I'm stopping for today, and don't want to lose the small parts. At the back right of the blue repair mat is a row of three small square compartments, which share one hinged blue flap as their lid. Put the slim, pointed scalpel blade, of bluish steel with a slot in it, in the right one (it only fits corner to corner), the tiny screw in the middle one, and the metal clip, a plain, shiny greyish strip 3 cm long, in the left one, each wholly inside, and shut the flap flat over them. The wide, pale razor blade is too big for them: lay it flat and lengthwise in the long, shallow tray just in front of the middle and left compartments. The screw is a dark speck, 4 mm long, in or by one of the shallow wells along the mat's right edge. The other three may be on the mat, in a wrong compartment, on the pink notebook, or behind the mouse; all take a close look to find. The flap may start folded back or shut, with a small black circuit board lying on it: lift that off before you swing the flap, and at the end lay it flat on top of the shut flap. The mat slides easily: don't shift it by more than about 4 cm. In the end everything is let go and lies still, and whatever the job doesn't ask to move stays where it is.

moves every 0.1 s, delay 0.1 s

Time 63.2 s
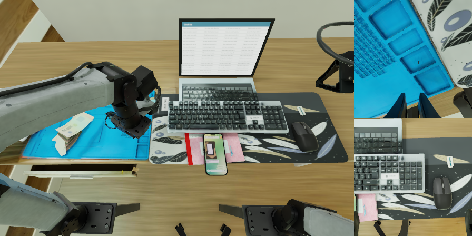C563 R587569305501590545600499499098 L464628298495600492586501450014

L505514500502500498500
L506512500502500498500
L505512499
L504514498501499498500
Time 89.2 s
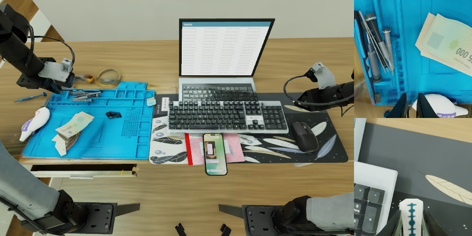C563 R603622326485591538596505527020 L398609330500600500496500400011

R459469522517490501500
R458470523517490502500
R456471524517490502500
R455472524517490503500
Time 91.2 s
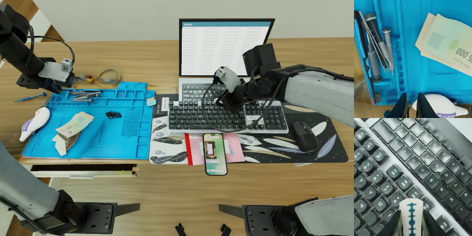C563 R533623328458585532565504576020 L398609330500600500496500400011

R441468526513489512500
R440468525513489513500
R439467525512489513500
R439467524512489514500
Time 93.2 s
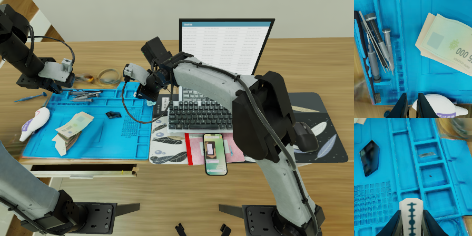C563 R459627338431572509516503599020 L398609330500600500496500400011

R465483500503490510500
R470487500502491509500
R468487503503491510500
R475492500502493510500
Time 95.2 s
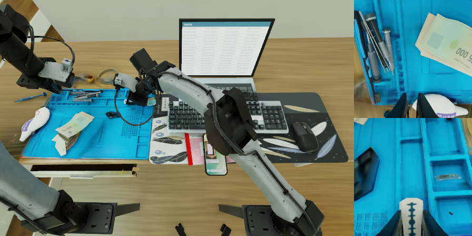C563 R448637338428569499504505600020 L398609330500600500496500400011

R492487503503499506500
R495491502502500503500
R498494502
R500496501
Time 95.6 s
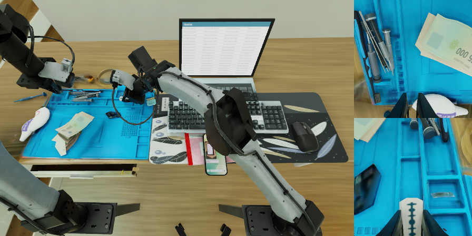C563 R445634339424565500502502600020 L398609330500600500496500400011

R501497501
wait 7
R501503499
R500505498500499500500
R500506498
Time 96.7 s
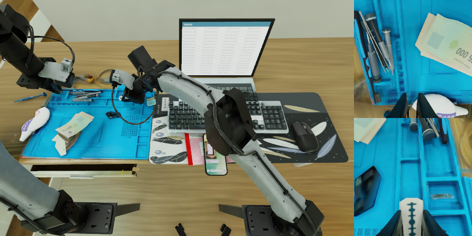C563 R445634339424565500502503600020 L398609330500600500496500400011

R499506498
R498508497
R499510497
R499509497
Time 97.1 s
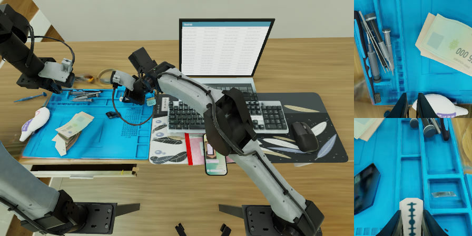C563 R445636338424565500502503600020 L398609330500600500496500400011

R498506499
R498504499
R498502499
R499503499
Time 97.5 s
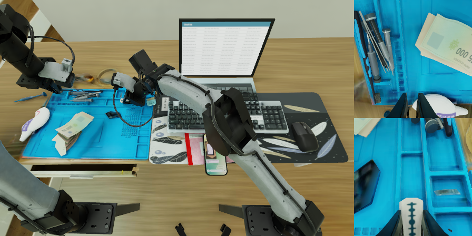C563 R445637338424565500502503600020 L398609330500600500496500400011

R499503499
R499504498
R499503498
R500503498
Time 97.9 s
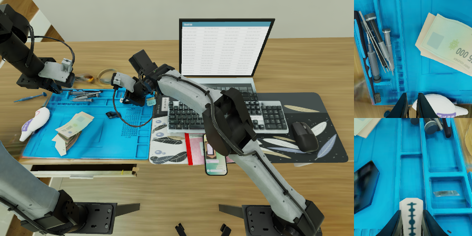C563 R445637338424565500502503600020 L398609330500600500496500400011

hold
hold
R500498501
R500498500
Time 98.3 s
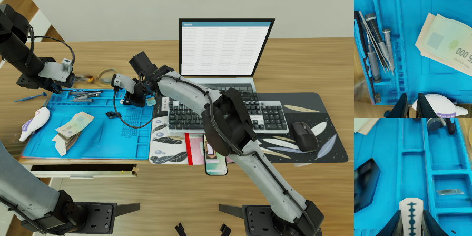C563 R445638338424565499502503600020 L398609330500600500496500400011

R500498500
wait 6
R500498501
R500498501
R500498501
R500498501
R500498501
hold
R500498501
R500498501
R500498501501499500514
R500498500501499500508
hold
hold
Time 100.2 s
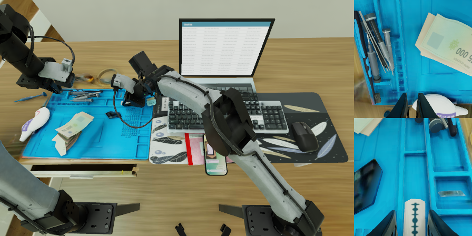C563 R445638337424565499500502600028 L398609330500600500496500400011

hold
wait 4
R500492501
R500483501
R501475500
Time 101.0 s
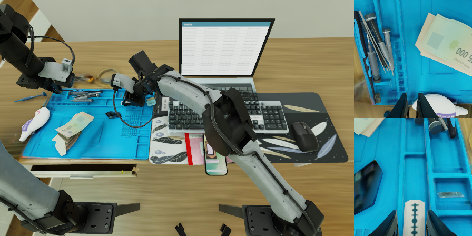C563 R444636338423564499500502600028 L398609330500600500496500400011

R502475499
R508474495498503498500
R512469493498504498500
R517469491498507497500
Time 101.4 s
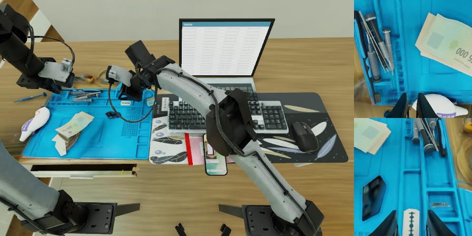C563 R444627338423563500500501600028 L398609330500600500496500400011

R519465492499508497500
R521465492499510497500
R522465493500511497500
R524470492499513497500
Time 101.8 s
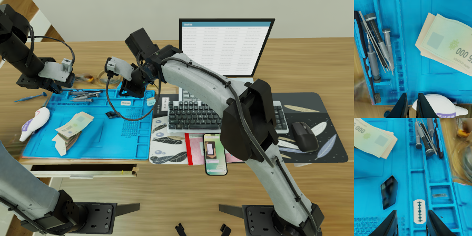C563 R450615334424565504506501600028 L398609330500600500496500400011

R525472492499514497500
R527481491499515497500
R528489491500515497500
R531498490500517496500
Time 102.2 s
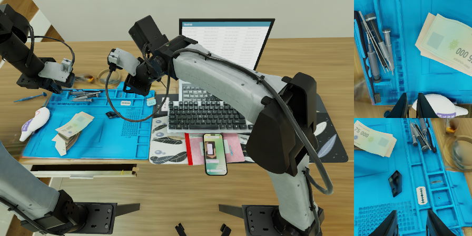C563 R458606330427568512517501599028 L398609330500600500496500400011

R532501489500518496500
R533502489500519497500
R533499488501519497500
R535498489501520498500
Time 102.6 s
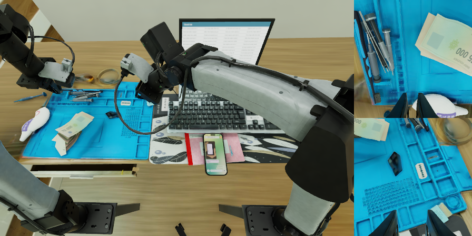C563 R470606324434572521531502595028 L398609330500600500496500400011

R536499488501521498500
R539500487501521497500
R540502487500522497500
R530503492500518498500
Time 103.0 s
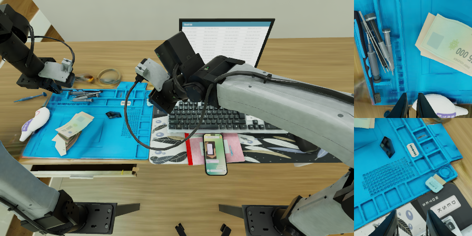C563 R482604318441574532547500588028 L398609330500600500496500400011

R531504491500518497500
R534506489499519497500
R531508489499516497500
R534506488498518497500
